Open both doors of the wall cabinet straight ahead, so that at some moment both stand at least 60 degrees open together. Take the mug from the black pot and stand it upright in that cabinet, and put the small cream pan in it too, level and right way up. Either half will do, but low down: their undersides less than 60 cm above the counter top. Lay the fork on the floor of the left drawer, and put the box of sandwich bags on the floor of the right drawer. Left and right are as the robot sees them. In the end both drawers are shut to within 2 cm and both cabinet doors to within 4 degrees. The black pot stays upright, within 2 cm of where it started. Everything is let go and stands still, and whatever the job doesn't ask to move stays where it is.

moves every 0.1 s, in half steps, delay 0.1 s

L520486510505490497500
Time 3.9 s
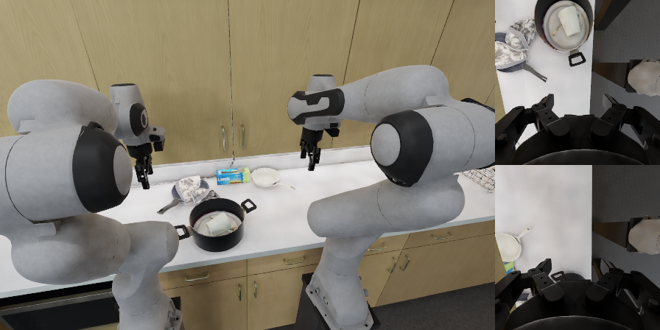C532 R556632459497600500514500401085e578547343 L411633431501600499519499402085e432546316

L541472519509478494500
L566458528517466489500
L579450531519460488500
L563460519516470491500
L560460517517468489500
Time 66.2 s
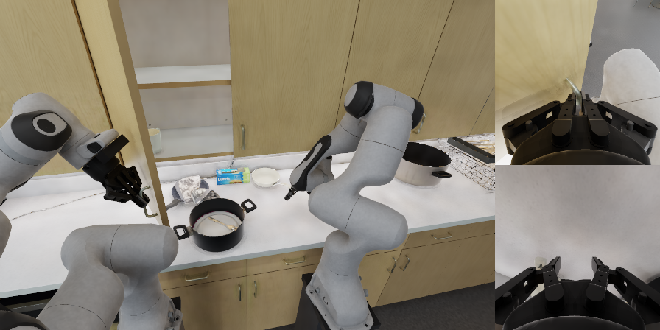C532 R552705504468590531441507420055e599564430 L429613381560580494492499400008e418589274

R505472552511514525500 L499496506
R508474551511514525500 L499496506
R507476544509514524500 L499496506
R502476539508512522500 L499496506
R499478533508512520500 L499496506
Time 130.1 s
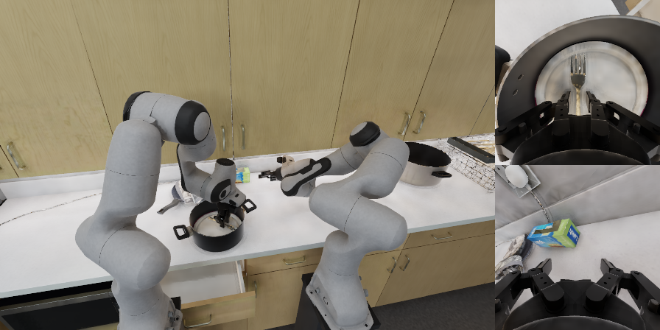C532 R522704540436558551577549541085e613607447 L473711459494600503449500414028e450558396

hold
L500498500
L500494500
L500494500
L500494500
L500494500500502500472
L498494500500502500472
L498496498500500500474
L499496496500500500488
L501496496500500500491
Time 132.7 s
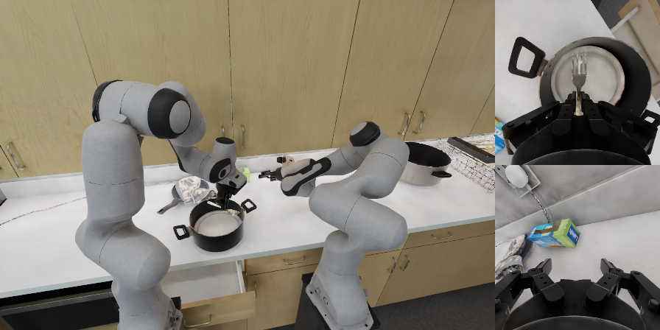C532 R522704540436558551577549541085e613607447 L473689461494600505450501414009e442547382

L497502487
L498498489
L499498494
L501496496
L501494496
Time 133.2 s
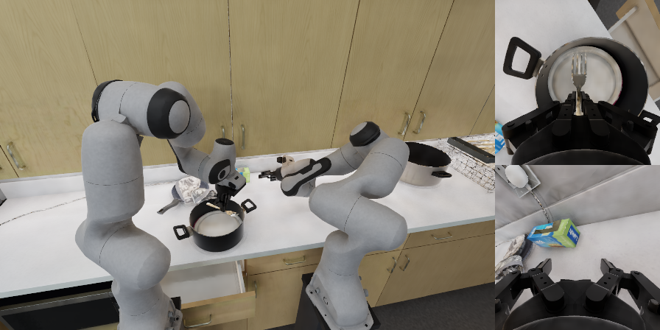C532 R522704540436558551577549541085e613607447 L472689460494600504450500414009e441547381

L501494496
L500494498
L500496498
hold
hold
hold
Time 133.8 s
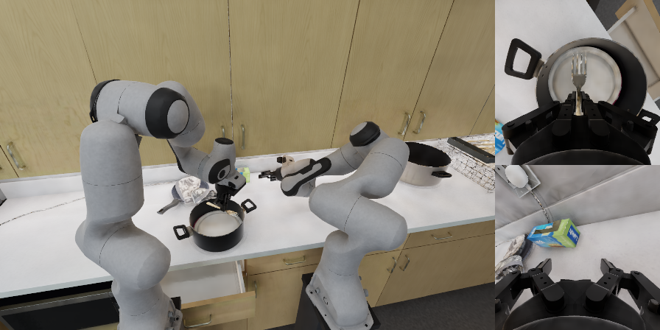C532 R522704540436558551577549541085e613607447 L472689459494600504449500414009e441546380

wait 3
L517496477
L532490454498496500491
L547484430
L554478417500492498491
L555474412500490498491
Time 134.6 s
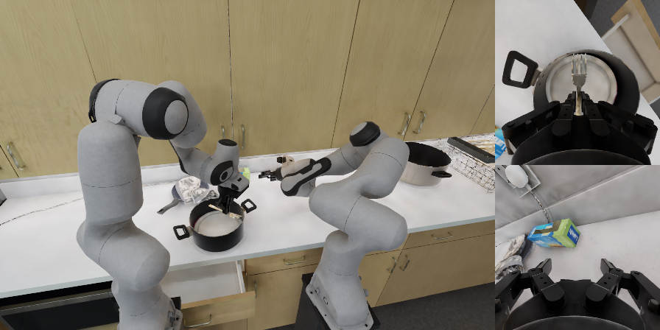C532 R522704540436558551577549541085e613607447 L477688454494600503448499415009e441545378

L539478433500490498491
L534480434500490498491
L534482434501490496491
L540482425501488496491
L534486438501490496491
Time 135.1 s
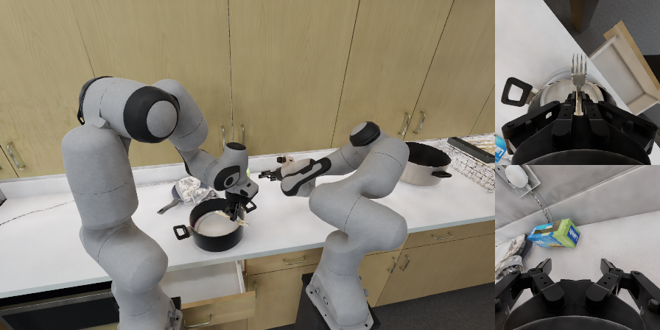C532 R522704540436558551577549541085e613607447 L485685440495600502450499414009e439543370

L537488430501490496491
L538492426499490496491
L542494417499488494491
L534496434499490494491
L533504431499490494491
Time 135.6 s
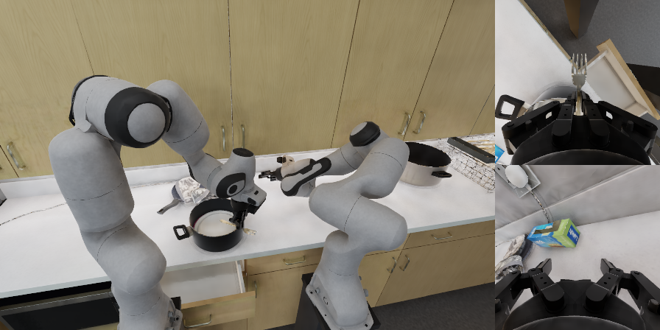C532 R522704540436558551577549541085e613607447 L492684426495600502451499413009e438541364

L533512431499488494491
L529516441499488494491
L527532438499488494491
L523546439499488494491
L518542455499490494491
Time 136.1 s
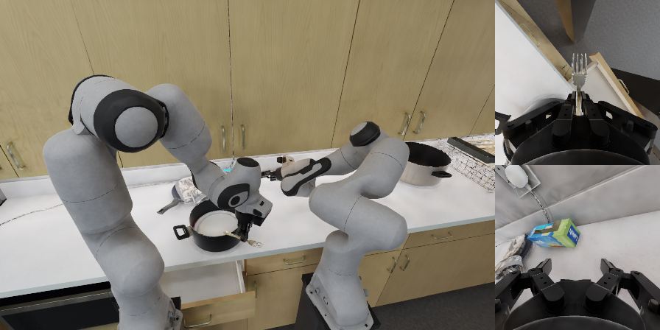C532 R522704540436558551577549541085e613607447 L496686414496600500453498412009e438541361

L510562461499490496491
L505580468498488498491
L505578477496488499491
L494590480498490502491
L486594487499490504491
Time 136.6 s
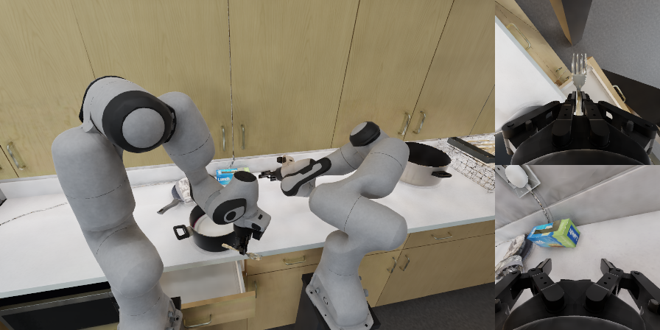C532 R522704540436558551577549541085e613607447 L495695406497600499456498410009e442542363

L486588491501492504491
L474580497505492507491
L469566502506492509491
L471554504508492510491
L476544505507494508491
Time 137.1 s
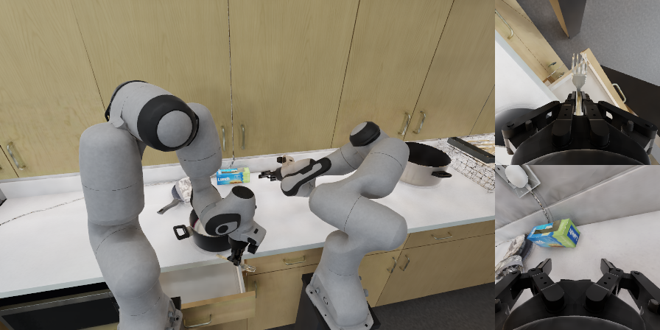C532 R522704540436558551577549541085e613607447 L488706404492600501458497409009e450546371

L481534504507494508491e537520520
L483528505507494508491
L484524507507494506491
L484522507507494506491
L484522507505496507491
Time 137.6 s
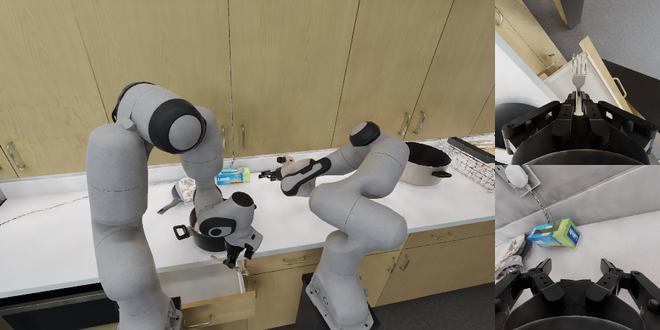C532 R522704540436558551577549541085e613607447 L484709404486599504459498409009e454547372

L485522505505496507491
L485522505505496507491
L489522506505494505491
L492520507503494505491
L498520508
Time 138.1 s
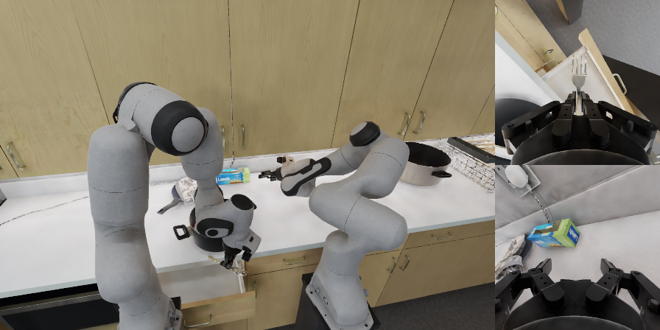C532 R522705540436558551577549541085e613607447 L481710404484598506459499409009e455547371

L498518508
L500518508
L500518508
L500516508
L504514511
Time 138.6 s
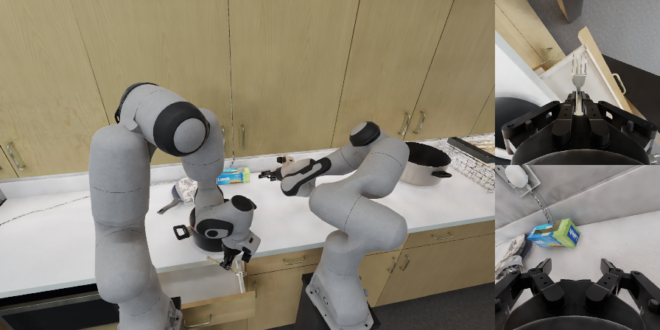C532 R522705540436558551577549541085e613607447 L480711403482598506460499408009e456548371

L508508512
L509504508
L507500504
L504498499
hold
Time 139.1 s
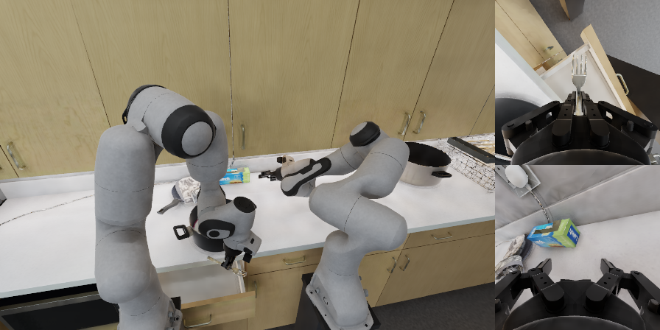C532 R522705540436558551577549541085e613607447 L481713405482598507461499408009e458549373

L498496498
L498496498
L498496498
L498496498
L498496498
L498498498
L498496498
L498496498
L495518497500486500491
L493538496500470500491
L482560496500474500491
L472580496498484500491
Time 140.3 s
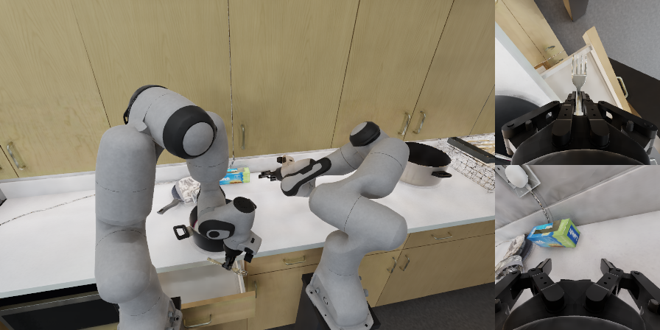C532 R522705540436558551577549541085e613607447 L481714405482598507467500406009e460551373

L465594499498496502491
L461598500499504504491
L463598502501508504491
L468598508501512504491
L471598510501512504491
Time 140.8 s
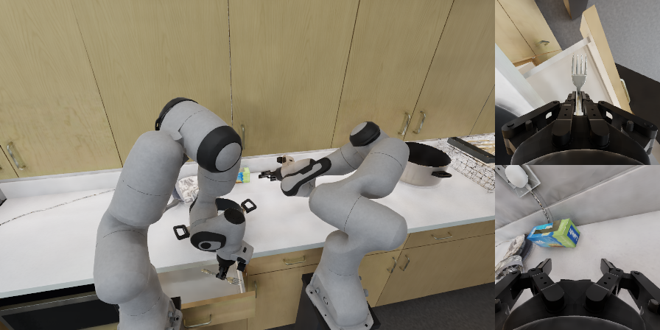C532 R522705540436558551577549541085e613607447 L474727402484599504470499405009e474562378

L471598512501514504491
L470598514503514505491
L468598514503514505491
L468598514503516505491
L468598516504516503491
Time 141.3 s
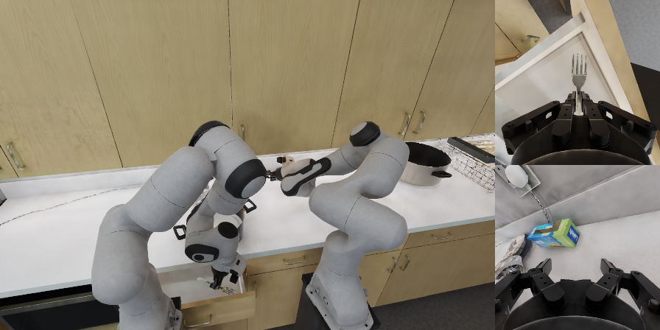C532 R522705540436558551577549541085e613607447 L468741401483598505464499407009e488579381

L470594516504514503491
L470588518504514503491
L480566518504510503491
L490546518504508503491
L501528516504506501491
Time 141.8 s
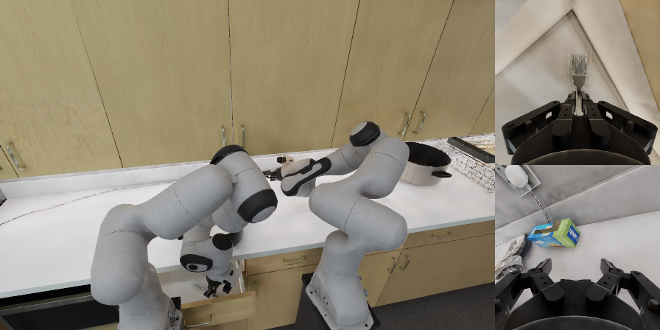C532 R522705540436558551577549541085e613607447 L463753401483598505459498409009e496596382

L505518515504506501491
L505514513504504501514
L504514511504504501511
L503514507502504500511
L502514502
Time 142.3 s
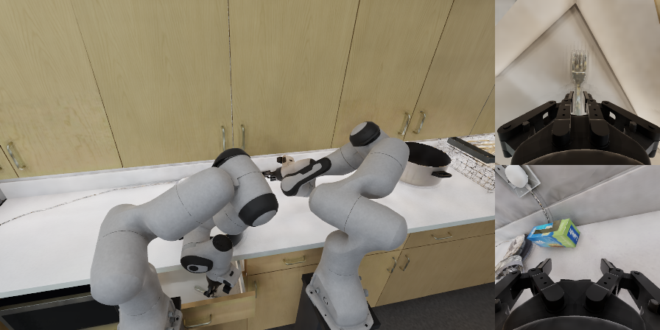C532 R522705540436558551577549541085e613607447 L463754403483598507458499409019e497599382

L500512498
L498508498
hold
hold
hold
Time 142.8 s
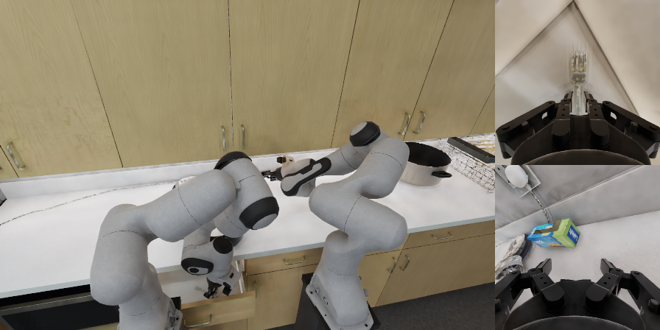C532 R522705540436558551577549541085e613607447 L463756403482598507457499410020e498601382

L502496502
L502496502
L512470502
L524444503
L536414502
L541388500
L540370496
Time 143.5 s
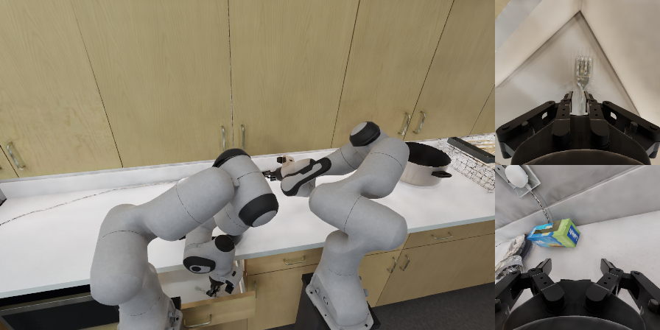C532 R522705540436558551577549541085e613607447 L466754404484598508457500410020e496596381

L537360489
L533358487
L530360484
L526364483
L524368483
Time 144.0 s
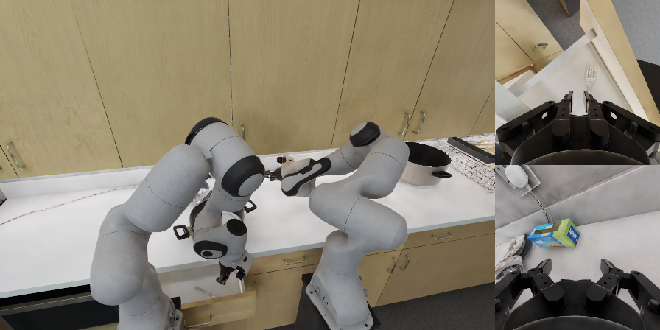C532 R522705540436558551577549541085e613607447 L476735406483598509457501410020e484572378

L518380481e367374464
L514392481e372394465
L503422478
L491450476
L482472478
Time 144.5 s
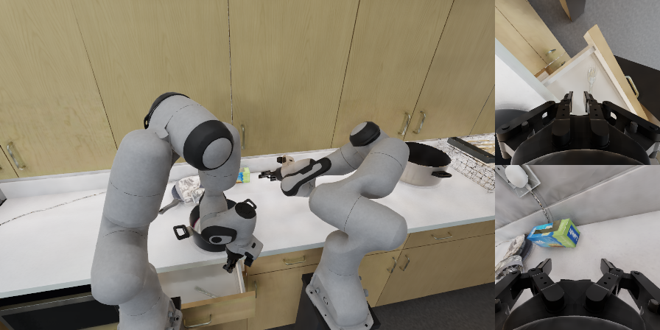C532 R522705540436558551577549541085e613607447 L483718407483598510456501410020e468555373

L478484479
L479488481
L483488484
L486486487
L491484492
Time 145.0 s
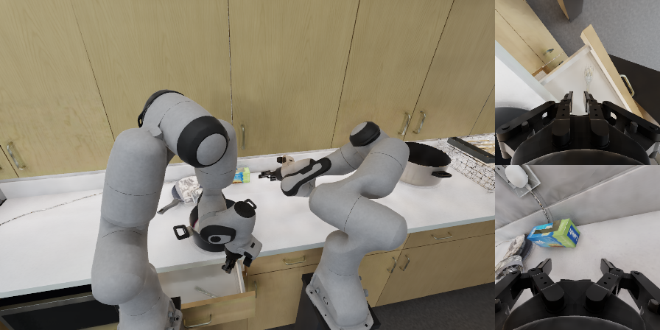C532 R522705540436558551577549541085e613607447 L481717405482598508456500410020e465553372

L497486495
L500492498
hold
hold
L500506500
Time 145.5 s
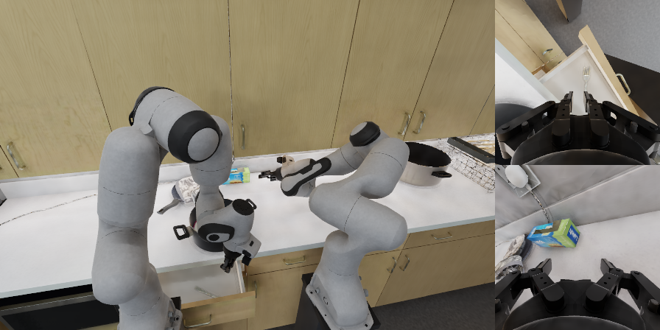C532 R522705540436558551577549541085e613607447 L481714404483598507457499410020e462551371

L500506502
L500506502
L500506502
L500506502
L500506502
L500506502
L500506502
R498500502500498498500e502502498 L500506502
R491500506505494497500e500506500 L500506502
R483498513510486492500e497514504 L500506502
R471498520519478486500e494522507 L502504502
R463498531528470481500e492534511 L504502503
R451500539535464479500e487546514 L505502503
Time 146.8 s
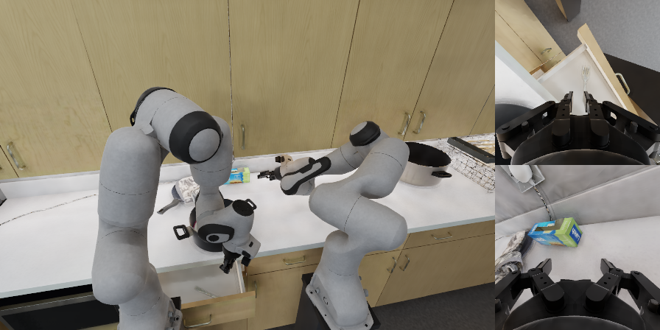C532 R520704540436559549576544548085e613607447 L480715404482598507457499410020e462551372

R441504547539460478500e484562517 L507500506
R435510554543456478500e482576519 L507500504
R435516558548454477500e482588519 L505500503
R435518558549454480500e482596519
R439520559549454480500e478598518
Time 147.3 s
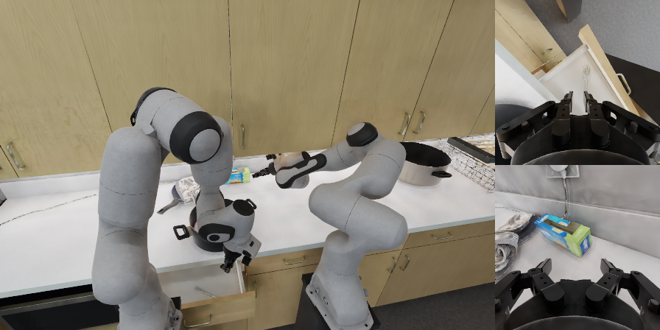C532 R511702546434561544565516575085e610611449 L481715404482598507457499410020e463551372

R444522560547458481500e476596515
R451522559545460481500e475594513
R457522556543462482500e475590511
R463522551540464484500e476584509
R470524547537468487500e478580508
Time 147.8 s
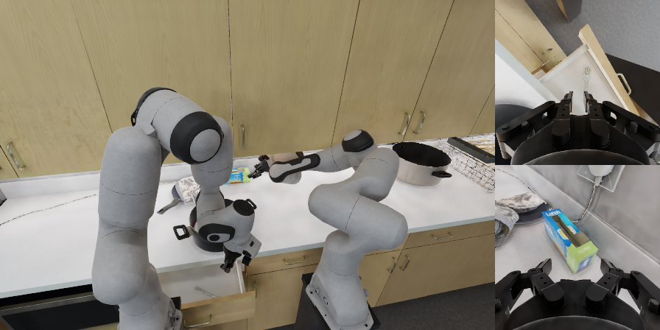C532 R503702553431560540540486590085e607620452 L481715404482598507457499410020e463551372

R475524542533474491500e479574504
R480526535526480493500e481568502
R484524527519488498500e485558501
R489520522512494501500e488550499
R490518516510496502500
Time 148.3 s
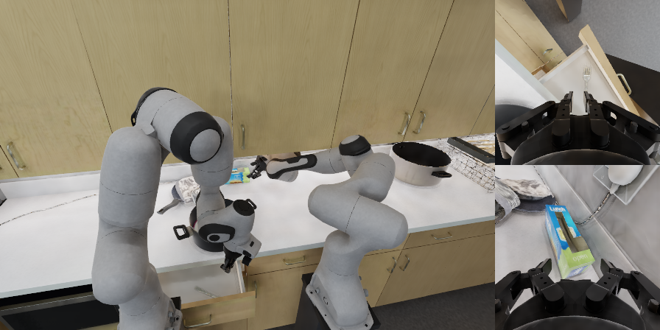C532 R500704558430560539525469592085e604625453 L481715404483598507457499410020e463551372

R493516515508498502500
R493516513507498504500
R493516513507498504500
R492518509505500503500
R493518505
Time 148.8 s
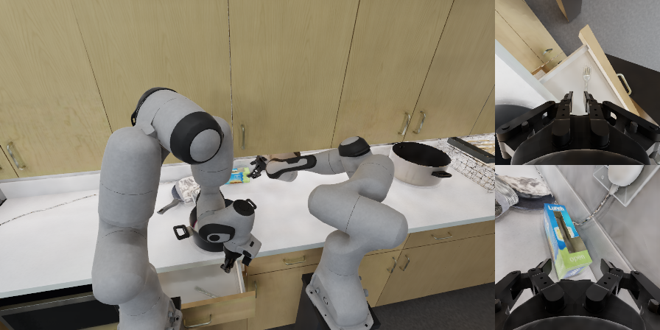C532 R499704559430559540523466591085e604627453 L481715404483598507457499410020e463551372

R494514499
R494506499
R496498499
R498492502
R500492500
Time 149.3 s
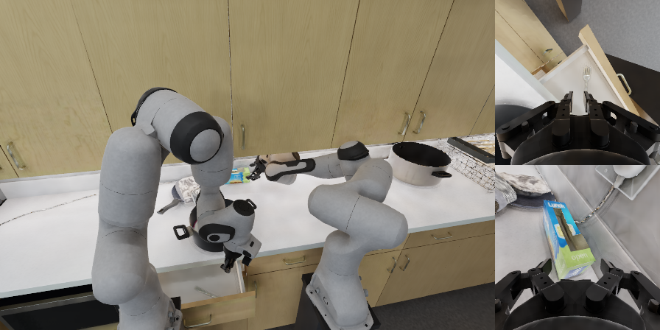C532 R498707560429558540524466591085e603631453 L481715404483598507457499410020e463551372

R502494500
R502498498
R503498496
R503500496
R503500496
R503500496
R503500496
R491510502498496500500
R482518506496496501500
R476524509494494501500
R475524513495494503500
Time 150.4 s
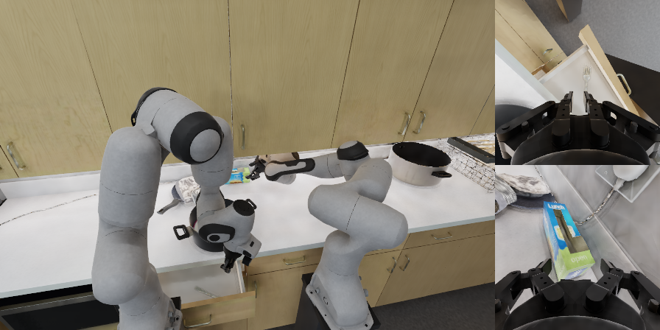C532 R497707560429558539523466591085e602632453 L481715404483598507457499410020e463551372

R474522515497496505500
R476522515496498507500e470522508
R478524516496500509500e470518508
R479522514498500508500
R481522514
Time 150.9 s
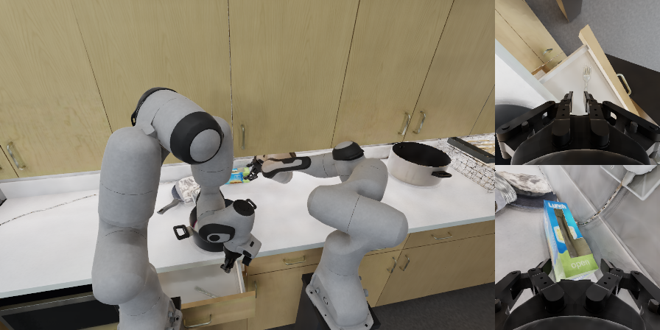C532 R494709561428559537520468592085e598633454 L481715404482598507457499410020e463551372

R483520513
R489520512
R494518511499504506500e483512503
R496516507499504506500e487512501
R497516505
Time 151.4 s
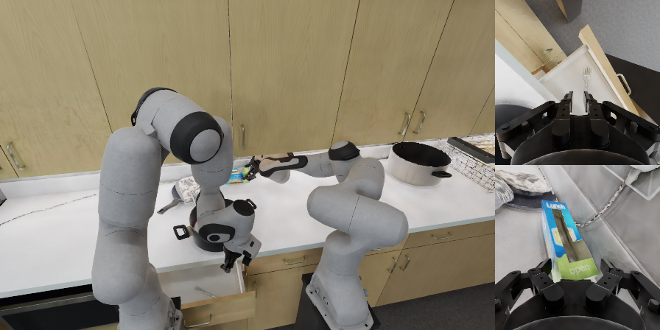C532 R492710562428559537521467592085e595633455 L481715404482598507457499410020e463551372

R497512504
R499510506
R499508506
R497508504
R498506502
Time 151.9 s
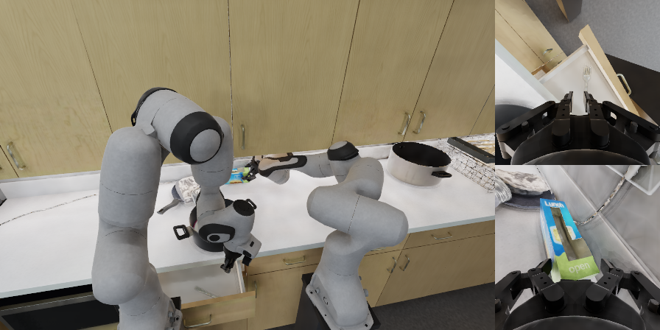C532 R492711563428558537522468592085e595633455 L481715404482598507457499410020e463551372

R496504501
hold
hold
R498494502
R500494502
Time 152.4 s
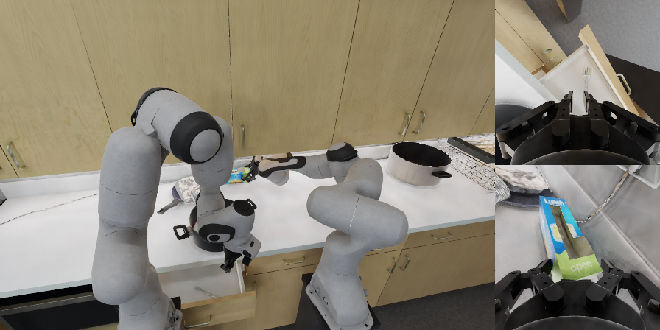C532 R492713563428558537522468592085e594634455 L481715404482598507457499410020e463551372

R500494500
R500496500
hold
hold
hold
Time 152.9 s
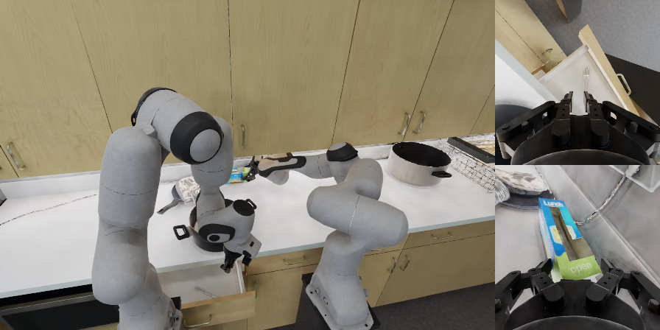C532 R491712563427557538523468592085e594634455 L481715404482598507457499410020e462551371

hold
R502500488496502501500 L508476489500504500500
R505498478493506505500 L516454481502508498500
R506496460489512506500 L523428468504514499500
R510496443484516509500 L525404460506520499500
R511498437482516506500 L520402461504518499500
R514498423481518504500e522420503 L515402460511522496500
R516494413477520501500 L509410459517524497500
